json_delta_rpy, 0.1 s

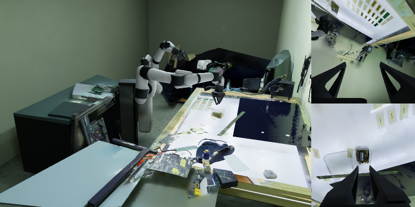R 552 -38 105, 0 1 -100, 56 83 1, 27. L 324 268 350, 81 -5 -58, -17 94 -31, 89. Base. Camera 268 -1938 781, -8 94 -34, 100 8 0

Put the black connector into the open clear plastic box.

{"right": {"position": {"x": 3.3, "y": -6.2, "z": 14.1}, "rotation": {"roll": -0.3, "pitch": -0.6, "yaw": -0.8}, "grip": 0.50}}
